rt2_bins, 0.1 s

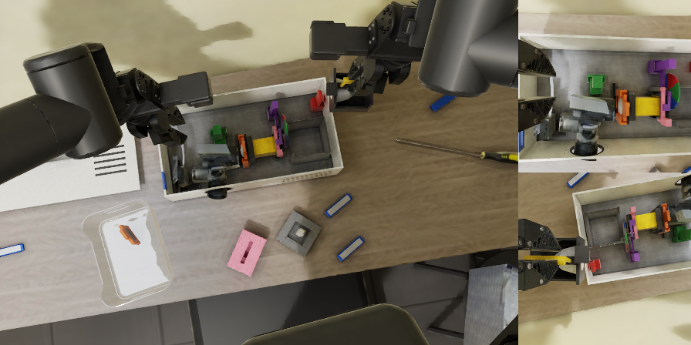R 464 -179 240, 8 11 -99, 98 -17 6, 11. L 448 152 152, -1 -22 -98, -100 0 1, 26. Camera 202 34 990, 16 -3 -99, -16 -99 0

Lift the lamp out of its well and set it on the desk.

0 133 120 120 127 129 123 255 128 128 128 128 128 128 195
